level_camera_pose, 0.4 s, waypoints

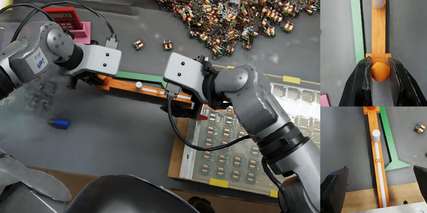R 22 629 185, -64 74 20, 30 1 95, 78. L -116 666 217, 43 90 -8, -20 0 -98, 18. Camera 724, 0 97 23, 100 0 0
R506657296436574520530501595078 L471667304543590492480500402018

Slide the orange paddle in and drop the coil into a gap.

R530646289453587516534501594079 L447666308542590492481500402000
